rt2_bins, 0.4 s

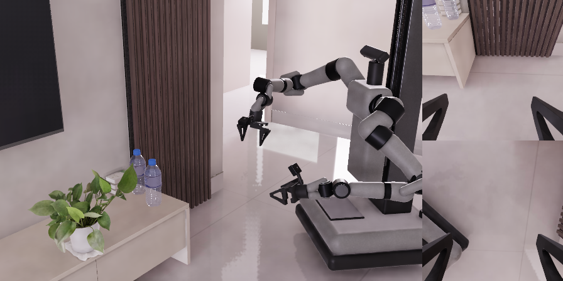R 490 -139 198, 16 13 -98, 73 -68 3, 89. L 432 112 74, 72 -64 -27, -67 -74 -5, 89. Base. Camera 911 1778 913, -12 -93 -34, -99 13 0

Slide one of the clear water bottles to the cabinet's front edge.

0 111 142 158 117 148 154 2 107 103 146 111 115 102 2 128 128 128
